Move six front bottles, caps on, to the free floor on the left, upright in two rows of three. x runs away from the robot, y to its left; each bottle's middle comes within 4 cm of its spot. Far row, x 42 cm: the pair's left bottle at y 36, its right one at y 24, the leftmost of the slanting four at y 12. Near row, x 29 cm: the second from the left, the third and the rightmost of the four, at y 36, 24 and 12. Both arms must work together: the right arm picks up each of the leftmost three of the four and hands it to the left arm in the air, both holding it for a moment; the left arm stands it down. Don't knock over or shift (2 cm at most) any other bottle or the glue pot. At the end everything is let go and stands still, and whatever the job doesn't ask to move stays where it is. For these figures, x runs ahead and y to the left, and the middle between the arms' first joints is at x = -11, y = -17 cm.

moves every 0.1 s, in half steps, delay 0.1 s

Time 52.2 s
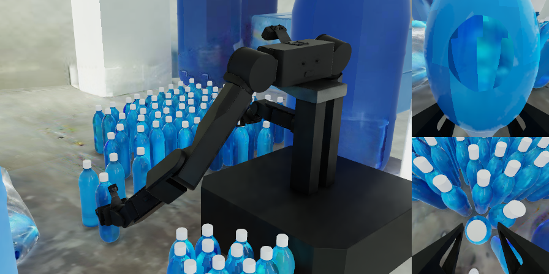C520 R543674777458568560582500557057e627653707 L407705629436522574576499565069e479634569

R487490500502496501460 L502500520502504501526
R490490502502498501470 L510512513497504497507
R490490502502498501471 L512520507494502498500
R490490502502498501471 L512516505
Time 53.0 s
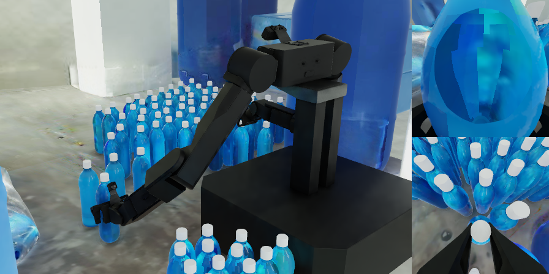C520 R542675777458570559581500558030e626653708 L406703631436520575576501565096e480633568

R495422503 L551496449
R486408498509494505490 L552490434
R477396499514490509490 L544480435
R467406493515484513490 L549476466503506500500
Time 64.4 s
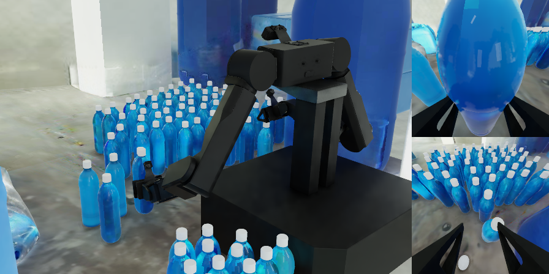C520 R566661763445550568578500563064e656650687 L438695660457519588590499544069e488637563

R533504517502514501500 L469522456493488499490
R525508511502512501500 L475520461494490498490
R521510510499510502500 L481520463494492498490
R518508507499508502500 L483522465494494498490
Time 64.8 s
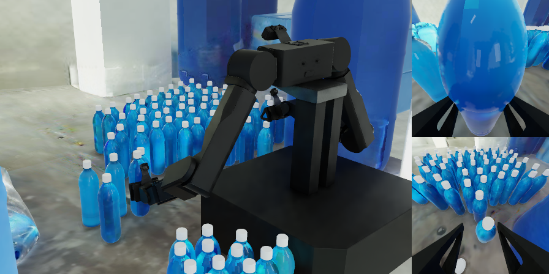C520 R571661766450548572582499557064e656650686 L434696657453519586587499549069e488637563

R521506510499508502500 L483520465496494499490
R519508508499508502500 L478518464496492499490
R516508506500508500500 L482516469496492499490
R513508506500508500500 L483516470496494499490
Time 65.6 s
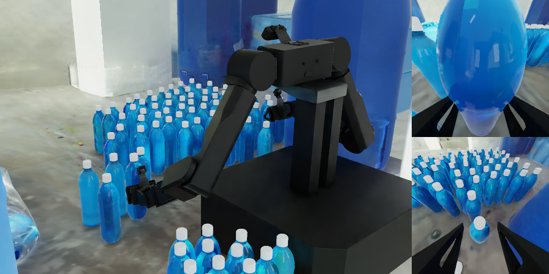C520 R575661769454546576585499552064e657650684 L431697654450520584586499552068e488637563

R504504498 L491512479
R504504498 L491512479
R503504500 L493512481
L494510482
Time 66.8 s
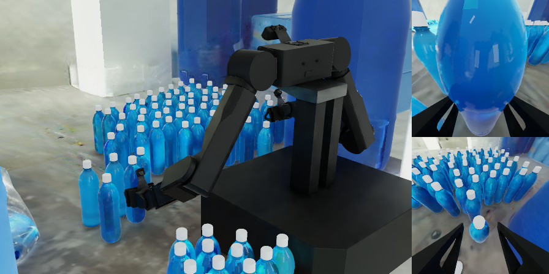C520 R576662769454547576586500552064e656650683 L430699651449521583585500553068e488637562

hold
R496508505 L500504503
R492516509 L500508503
R483532520 L499520502
R473542529500498500500 L499532504
R469540531 L503534513
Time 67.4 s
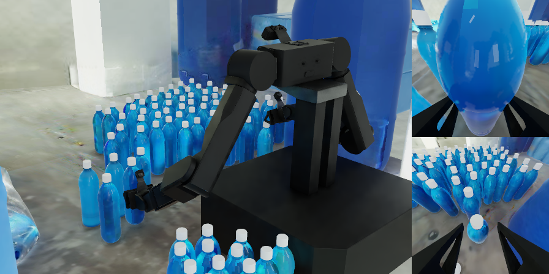C520 R576667771455547576586500551064e655651684 L429700649448521583584500554068e488637563

R471536525500496500500 L507530519
R479526516 L510522522
R483516511 L510516519
R484502507502498501460 L507510519500502500529
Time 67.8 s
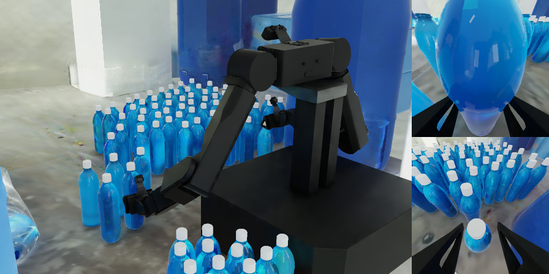C520 R573674776455548575586499552064e652652687 L429705648447521582584500554068e487639566

R485496503502496501460 L506504518500502500529
R486492501502496501460 L506502521500504500526
R492492504502498501471 L515516510497504497507
R492492504503498500471 L518528500494502495500
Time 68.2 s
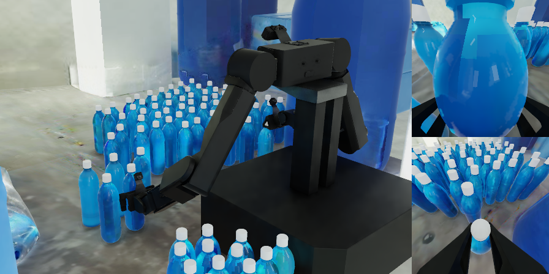C520 R572674775454547575585500552030e651652687 L428702651447518583584500554095e487639567

R492492504503498500471 L517526499494502495500
R492492504 L513520497
R495484503 L517516489
R495474503 L523510482
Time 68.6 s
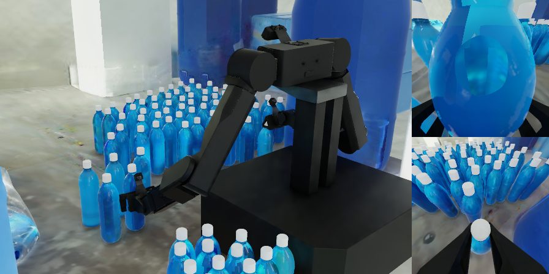C520 R571674775453548575585500553030e651652688 L428703651447519583584500554096e487639566

R497448500 L534502463
R498422496 L542494444
R496396492509498505490 L540484434
R495380491515498507490 L527474437
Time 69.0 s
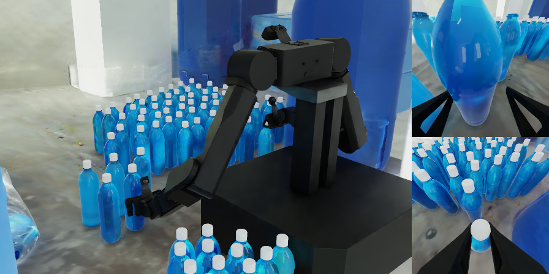C520 R572673773456554571585501552030e651652688 L436705644449522583585499552096e490638561

R494390498516498508490 L518476460
R500402497516498508490 L514466470
R506412492513500506490 L514456468
R507424495513500506490 L513458469
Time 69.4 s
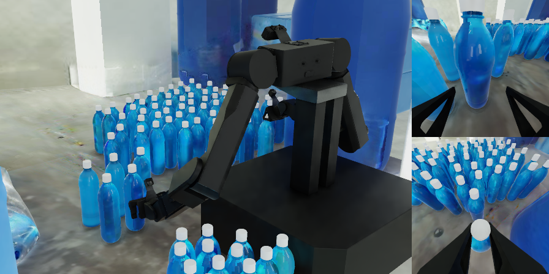C520 R571663771455553571585501553030e652651689 L440701636449521583585499553096e493634553

R502436501515500507490 L508470481
R502446507513500506490 L501472496
R502448507513500506490 L498472493
R502448507513500506490 L497476487
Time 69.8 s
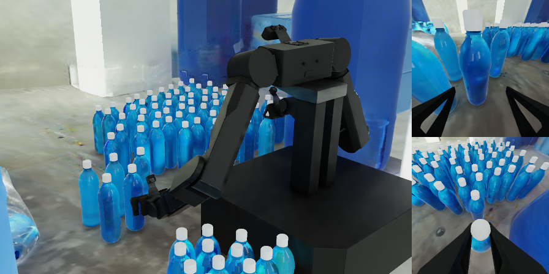C520 R571661769454553572585501553030e653651688 L442697634449521583585499552096e494630548

R503448505512500505490 L499482489
R502458507510500503490 L499484492
R500476506506500502490 L498486493
R497490503 L496488492
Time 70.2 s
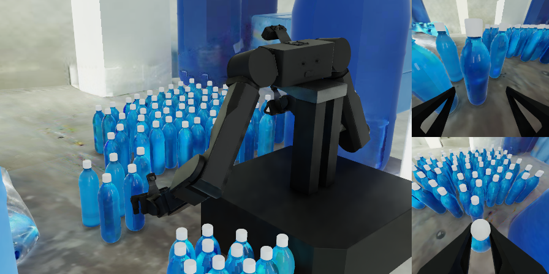C520 R572655770454549574585500553030e654650688 L443695633449521583585499552096e495629546

R499494502 L495488493
R499494502 L495490493
R499494502 L495490493
R499494502 L497494495
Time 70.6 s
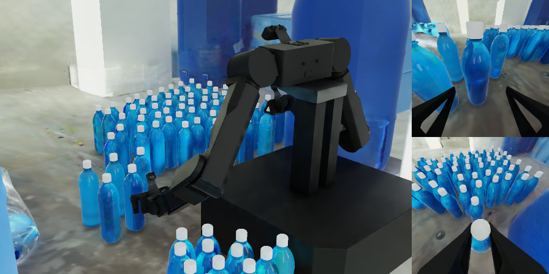C520 R572655770453548574585500553030e654650688 L442694632449521583585499553096e494628546

R499496502
hold
hold
hold
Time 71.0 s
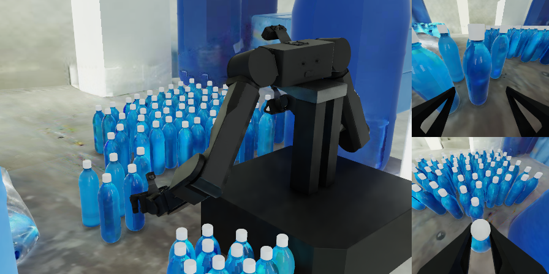C520 R572654770453548574585500553030e653651689 L442694632448521583585499553096e494628545

hold
R491502498e496502502
R468510491497494503490e486506507
R429522479495484506490e469510516
R387538463489474509490e450518523
R355552446483468511490e430522528
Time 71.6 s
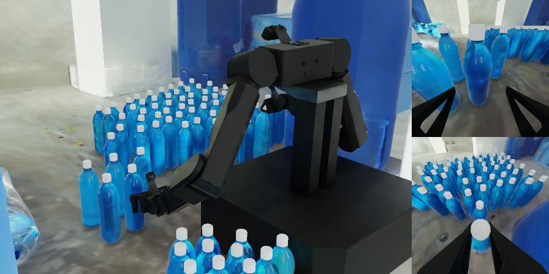C520 R562653769446545571580504560030e648652692 L442694632448521583585499553096e494628545

R327556426480464512490e415524530
R305548409481458513490e401520537
R288536388483450514490e389514543
R282524367484446513490e376508545
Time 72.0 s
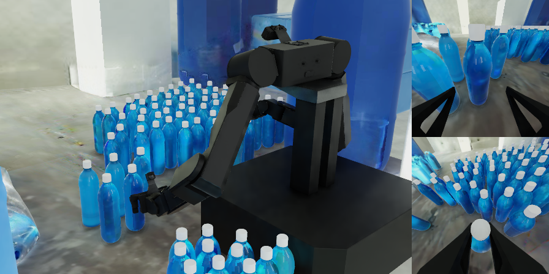C520 R532659756427545551563516576030e635654699 L442694632448521583585499553096e494628545

R285516346487444510490e368498546
R292510328491440508490e362488546
R306502311495438506490e358478542
R327502305499440504490e356466538
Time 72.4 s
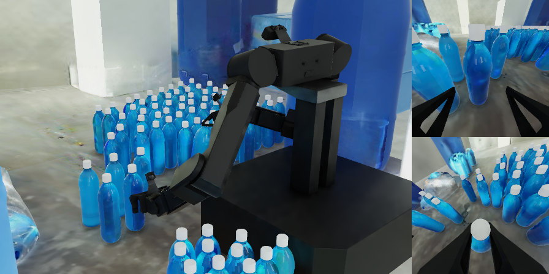C520 R488658724409539513524525594030e609651711 L442694632448521583585499553096e494628545

R352502306504440501490e357456534
R377508314510442498490e360446527
R401516328512448495490e367440519
R421524348516454493490e375434513
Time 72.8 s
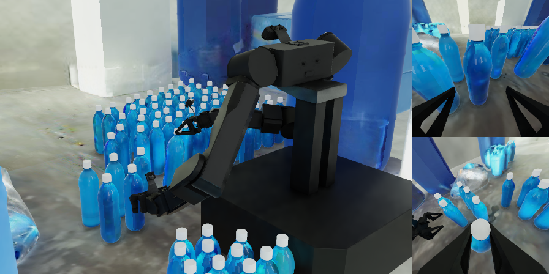C520 R465657691410538480486519597030e584642718 L442694632448521583585499553096e494628545

R440530369518458491490e386432506
R454532393521464491490e399434499
R464532418521470491490e411438494
R470530439518476491490e425444490
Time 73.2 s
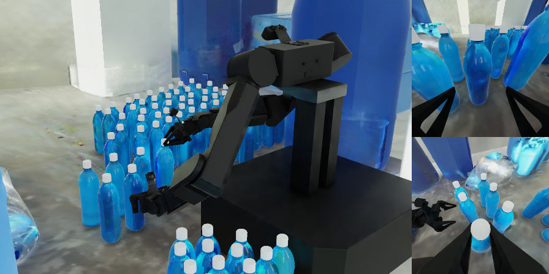C520 R457661671419545463462507592030e566629721 L442694632448521583585499553096e494628545

R476526457515482494490e439454488
R480522468511488496490e452466486
R485516477508492496490e468480486
R487510481e479492485
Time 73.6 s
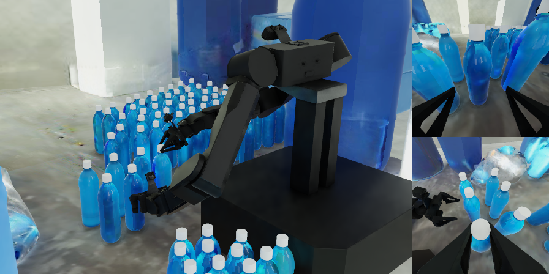C520 R455664667423550460454500589030e559622721 L442694632448521583585499553096e494628545

R489504483
R490502481
R490502481
R490502481
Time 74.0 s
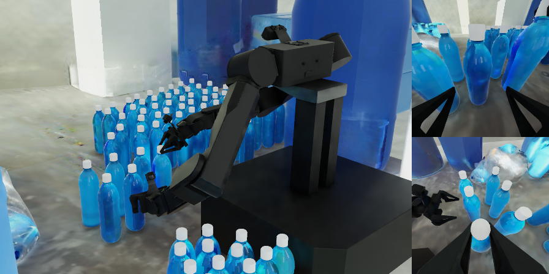C520 R454665667424551460454500589030e558621721 L442694632448521583585499553096e494628545

R492500485
R498502493
R499504502
R500504503
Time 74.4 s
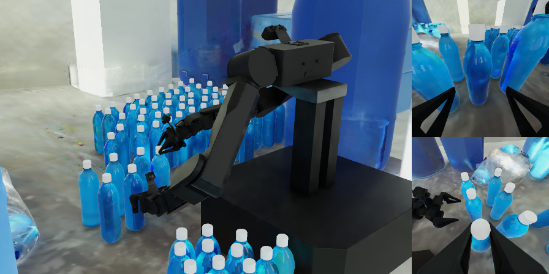C520 R453664664424551459453500588030e556621720 L442694632448521583585499553096e494628545

R500504503
hold
hold
R500506500
R500510500
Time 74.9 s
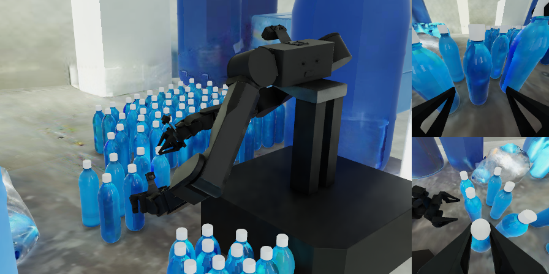C520 R453665665424551460453500588030e556621720 L442694632448521583585499553096e494628545

R501522498
R501530496
R502538494
R505540491
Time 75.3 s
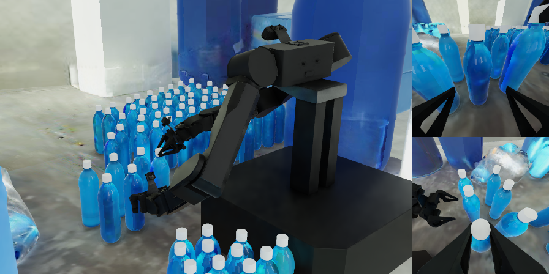C520 R453668666424551460453499588030e556622719 L442694632448521583585499553096e494628545

R505536491
R504532493
R501522493
R502516491
